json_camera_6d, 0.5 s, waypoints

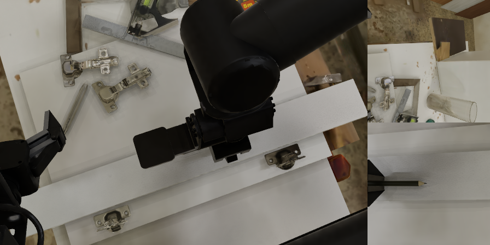R 59 29 761, 1 18 98, -31 -94 17, 7. L -240 -6 630, -16 -67 72, 98 -18 5, 107. Camera 818, 0 -18 -98
{"right": {"position": [0.059, 0.029, 0.761], "rotation": [-0.951, 0.304, -0.050, -0.308, -0.936, 0.172], "gripper": 0.007}, "left": {"position": [-0.240, -0.006, 0.630], "rotation": [-0.099, -0.716, -0.691, 0.982, -0.183, 0.049], "gripper": 0.107}}

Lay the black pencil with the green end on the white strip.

{"right": {"position": [0.060, 0.037, 0.770], "rotation": [-0.943, 0.327, -0.055, -0.332, -0.928, 0.168], "gripper": 0.000}, "left": {"position": [-0.240, -0.006, 0.630], "rotation": [-0.099, -0.716, -0.691, 0.982, -0.183, 0.049], "gripper": 0.107}}
